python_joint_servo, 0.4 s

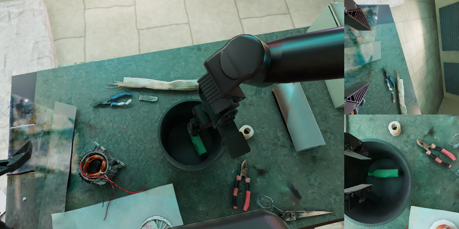R joints 59 -152 -46 -110 11 -30 48, 346 -97 192, 0 0 -100, -29 96 0, 56. L joints 4 6 48 -130 -32 47 -91, 367 444 231, 75 -30 -59, -36 -93 1, 103. Camera 166 20 870, 33 -3 -94, -10 -100 0
right.servo_j([1.032, -2.660, -0.798, -1.919, 0.188, -0.529, 0.836])
right.gripper.move(0.056)
left.servo_j([0.069, 0.112, 0.836, -2.267, -0.554, 0.819, -1.596])
left.gripper.move(0.103)

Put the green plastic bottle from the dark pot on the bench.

right.servo_j([1.063, -2.686, -0.803, -1.895, 0.211, -0.526, 0.821])
